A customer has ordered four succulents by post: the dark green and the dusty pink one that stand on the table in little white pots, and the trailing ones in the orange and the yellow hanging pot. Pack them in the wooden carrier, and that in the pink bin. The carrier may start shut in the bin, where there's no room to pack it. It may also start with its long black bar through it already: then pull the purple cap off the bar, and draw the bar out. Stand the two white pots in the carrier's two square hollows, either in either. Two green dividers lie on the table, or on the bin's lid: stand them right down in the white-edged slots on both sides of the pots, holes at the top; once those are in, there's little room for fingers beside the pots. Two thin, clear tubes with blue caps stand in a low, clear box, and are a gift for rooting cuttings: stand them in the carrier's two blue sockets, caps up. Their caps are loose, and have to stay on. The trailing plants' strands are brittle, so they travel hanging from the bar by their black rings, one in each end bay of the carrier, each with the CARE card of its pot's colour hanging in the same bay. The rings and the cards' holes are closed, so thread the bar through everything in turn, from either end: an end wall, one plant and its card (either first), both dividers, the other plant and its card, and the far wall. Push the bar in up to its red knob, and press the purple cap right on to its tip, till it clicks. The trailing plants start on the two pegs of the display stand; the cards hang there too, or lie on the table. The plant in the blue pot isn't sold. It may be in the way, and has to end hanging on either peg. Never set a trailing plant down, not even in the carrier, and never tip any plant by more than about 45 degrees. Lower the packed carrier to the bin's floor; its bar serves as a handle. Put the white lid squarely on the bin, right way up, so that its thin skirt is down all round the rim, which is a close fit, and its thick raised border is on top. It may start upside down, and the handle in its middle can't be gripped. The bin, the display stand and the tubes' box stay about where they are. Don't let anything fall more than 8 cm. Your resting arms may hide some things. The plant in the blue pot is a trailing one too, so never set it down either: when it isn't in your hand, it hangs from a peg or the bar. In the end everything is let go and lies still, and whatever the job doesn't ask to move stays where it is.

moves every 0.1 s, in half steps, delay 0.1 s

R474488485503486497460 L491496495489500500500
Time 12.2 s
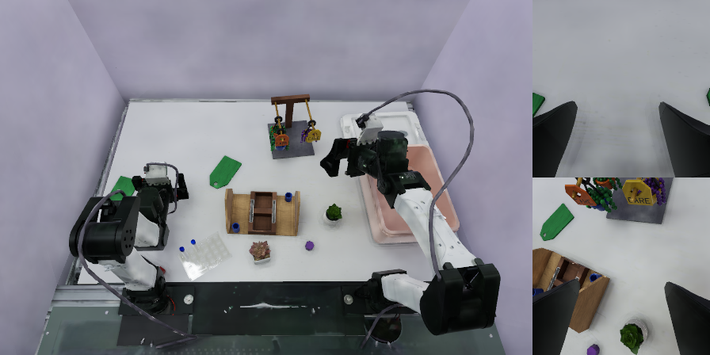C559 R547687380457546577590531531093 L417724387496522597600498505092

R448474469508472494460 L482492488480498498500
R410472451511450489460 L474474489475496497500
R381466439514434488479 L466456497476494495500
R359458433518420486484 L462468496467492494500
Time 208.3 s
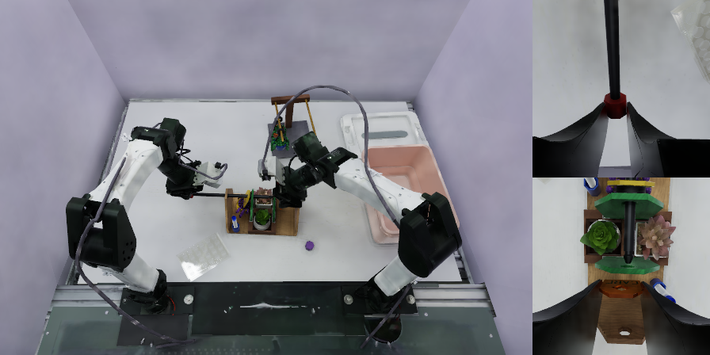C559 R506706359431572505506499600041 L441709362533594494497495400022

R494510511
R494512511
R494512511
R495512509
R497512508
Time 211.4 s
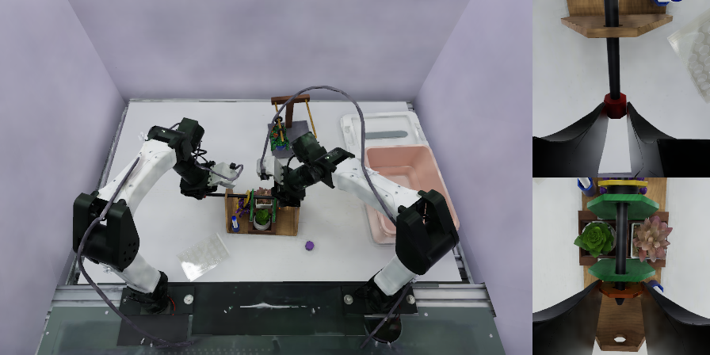C559 R505707360431572506507499600041 L450709362533594494495495400022

hold
R500498500502500499514
R498498501502500499513
R500498500502500499512
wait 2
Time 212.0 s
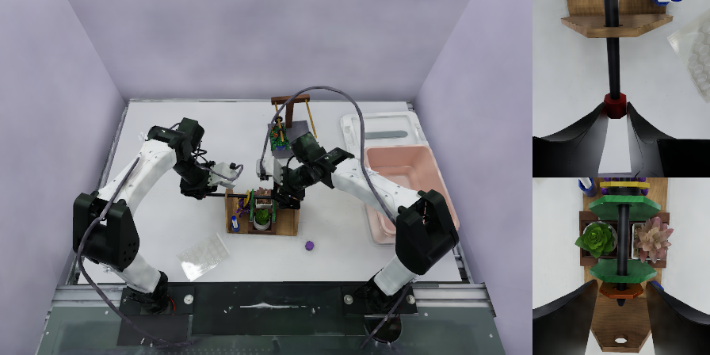C559 R505707360431573506507499600053 L450709362533594494495495400022

hold
hold
hold
hold
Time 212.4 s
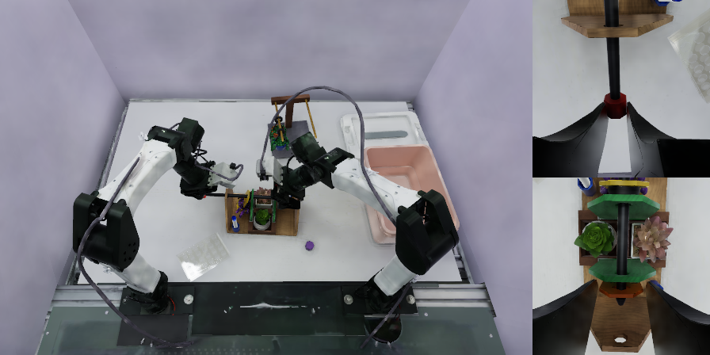C559 R505707360432573506507498600053 L450709362533594494496495400022

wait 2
R503470497 L492500497500498500490
R505442491 L486498497499496498490
R505422491 L483498496
R503416492502502504500 L482498494
R512434512495516498500 L485498495
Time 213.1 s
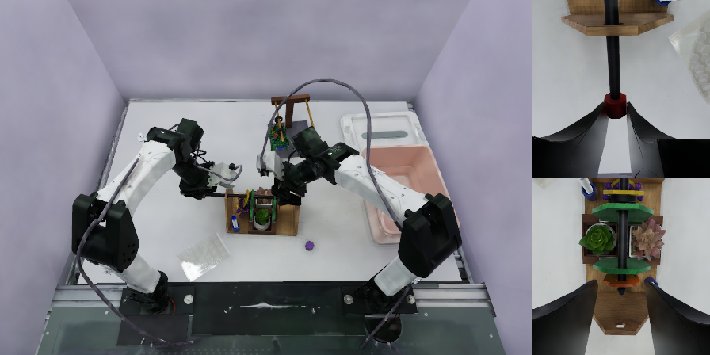C559 R505697360430571508507495600053 L449710362533594495496496400022

R518454532489532494500 L489496494
R520452574490560496500 L491496495
R519450607494582500500 L491496495
R523466629494598502500 L491496495
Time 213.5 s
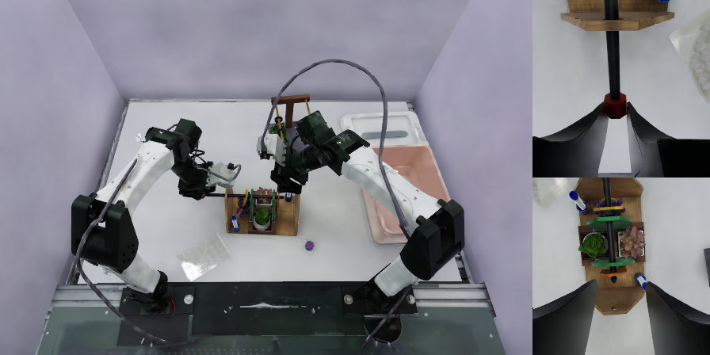C559 R506685366432570521525495597053 L449710362533594495497496400022

R523476638495604504500 L491496495
R518490638499604507500 L493496494
R514500637501606508500 L496496495
R512510634503606507500 L500498494
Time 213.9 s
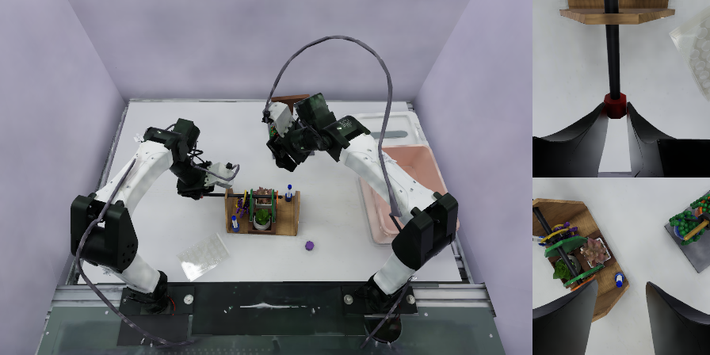C559 R508681380445570545560496580053 L448710362533594495497496400022

R510512632506606508500 L500498496
R511524630506604508500
R514534622505604507500 L503498497
R503548607504586505500 L504498498
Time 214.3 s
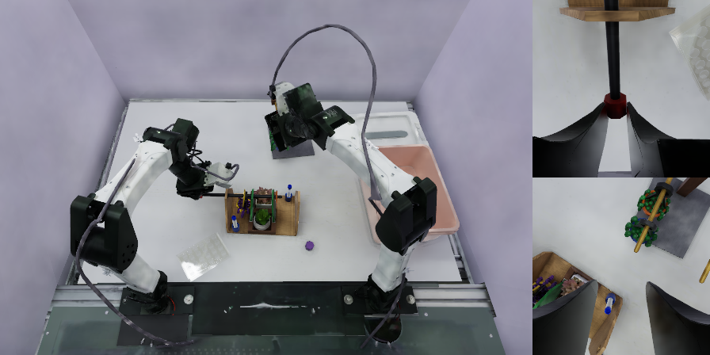C559 R511683399474569567592498538053 L447709362533594495497496400022

R496556595503570503500 L504498498
R499548561502546499500 L504498498
R504532535501530497500
R507516517501518497500
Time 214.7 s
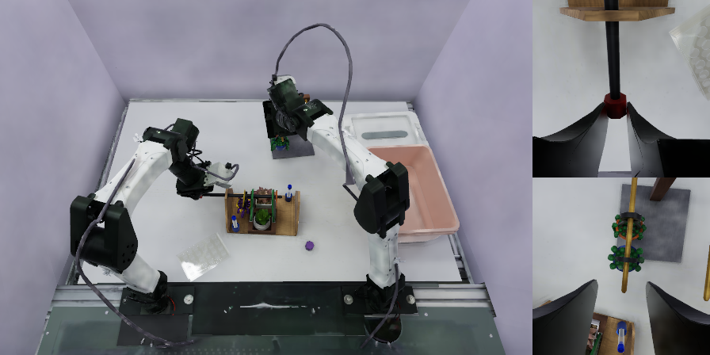C559 R509689409490569572599499515053 L447709362533594495497496400022

R504506514504512498500
R501508513504508498500
R500512511503506497500
R500512511
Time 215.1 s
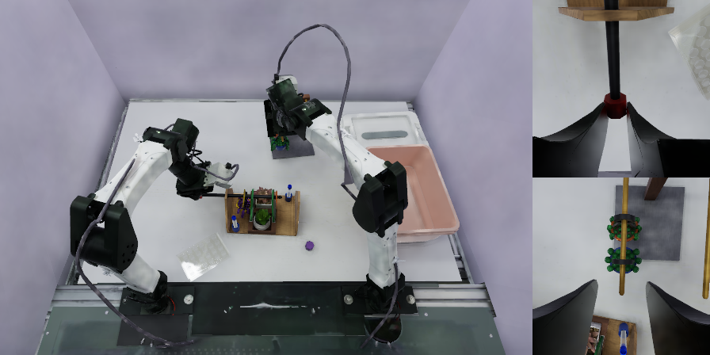C559 R510689409493568573599499511053 L447709361533594495497496400022

R498512510
R498510510
R497502508
R498496505
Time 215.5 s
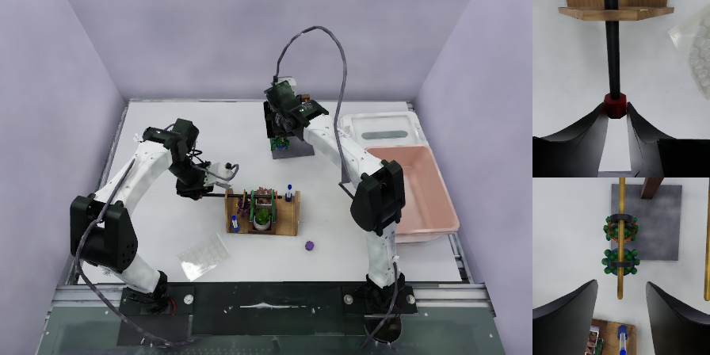C559 R510691410496569573600497509053 L447709361533594495497496400022

R499494503
R498494501
hold
hold
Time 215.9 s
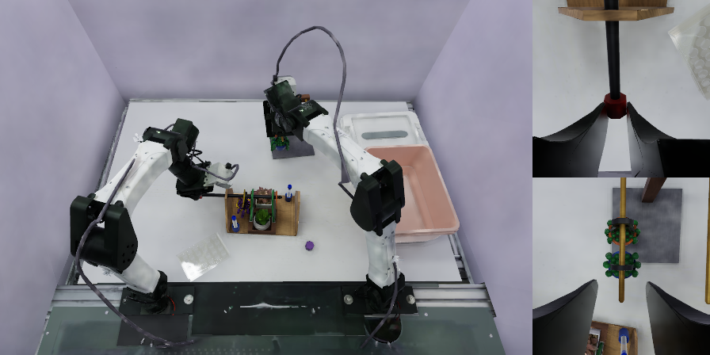C559 R510690411495568573600497509053 L447709361533594495497496400022

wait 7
R502510506
R504520514499500503500
R503528518
R503532518
R500540515
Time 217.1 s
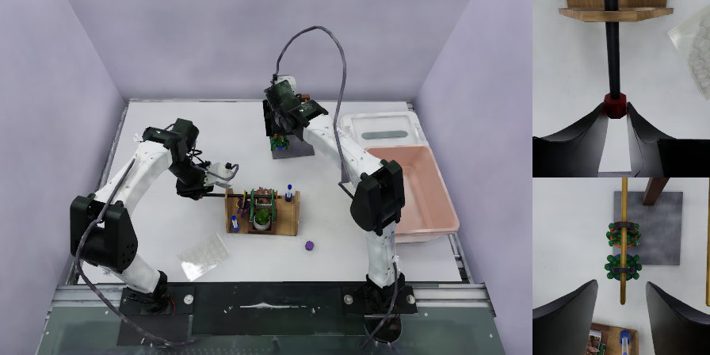C559 R509690412494566575600499509053 L447709361533594495497495400022

R502548514
R504554516493500499500
R506558515492500497500
R506558515492500497500
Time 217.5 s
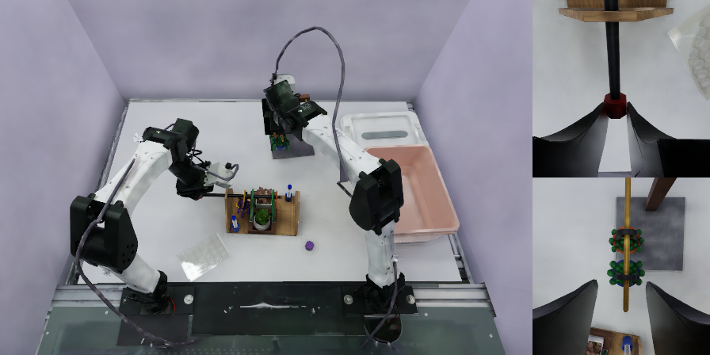C559 R508691413494565575600499509053 L447709361533594495497495400022

R508556514493500499500
R508550510493498499500
R509544507493498499500
R507538506493498499500
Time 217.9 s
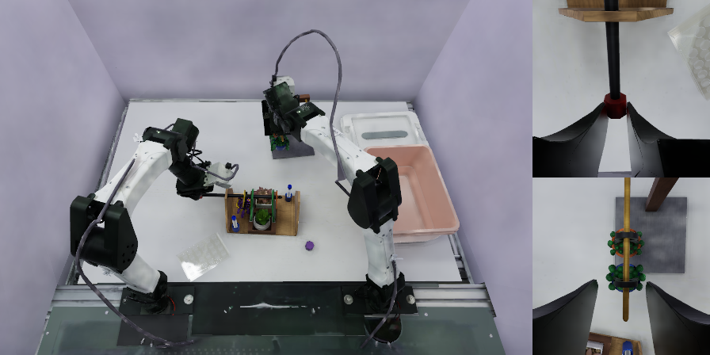C559 R509694415494566575600500508053 L447709361533594495497495400022

R506536504493498499500
R505538502492498497500
R507536501492498497500
R507534501492498497500
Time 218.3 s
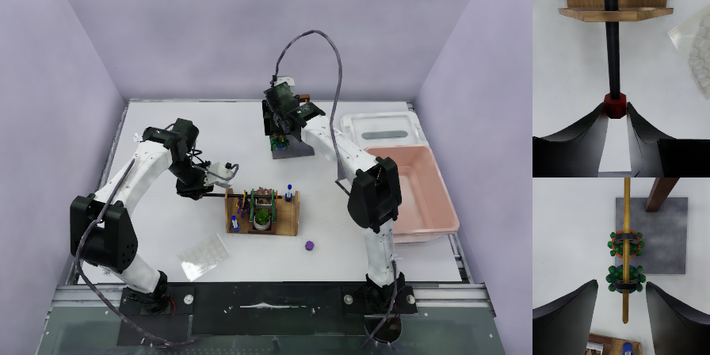C559 R509695415494566575600500508053 L447709361533594495497495400022

R506526500495498498500
R502512499
hold
R498492501
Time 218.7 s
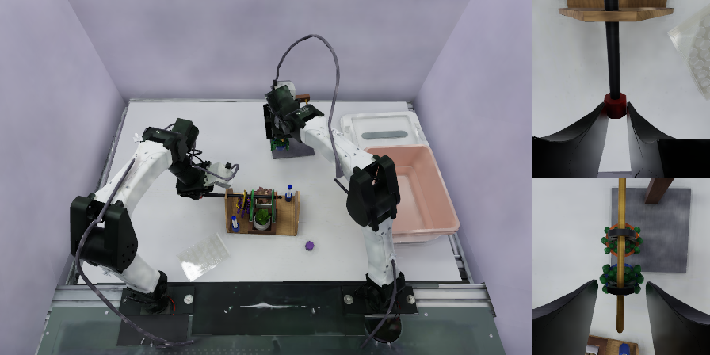C559 R510699415494569572600499509053 L447709361533594495497495400022

R498492501
R498492501
R500492500
R500492500
R499494498
R500494500
R500494500
R500494500
R500494500
R500494500
R500494500
R500494500
R500494500
R500494500
R500494500500500500460
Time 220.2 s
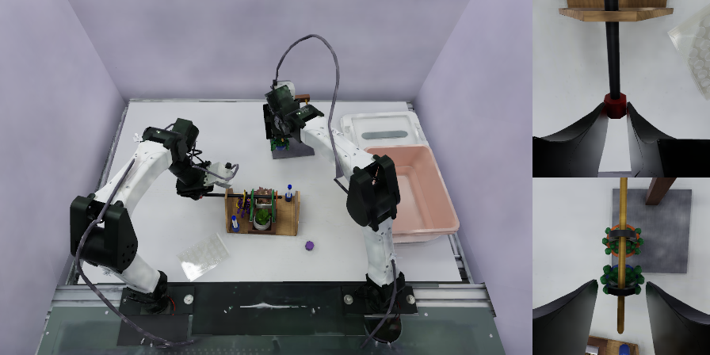C559 R509699415494568573600499509053 L447709361533594495497496400022

R500494500500500500460
R500494500500500500460
R500494500500500500475
R500494500500502500475
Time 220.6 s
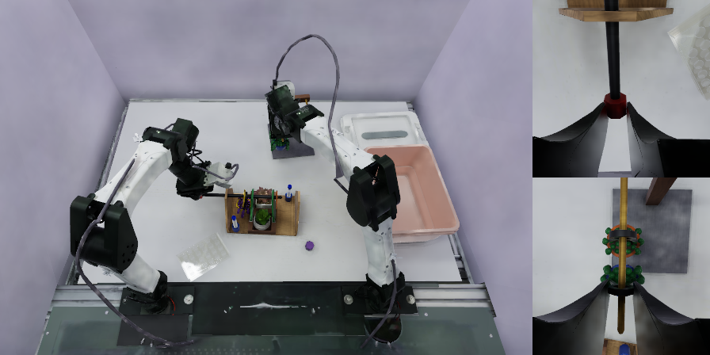C559 R509699415494568573600499509026 L447709361533594495497496400022

R500494500500502500475
R500496500
hold
hold
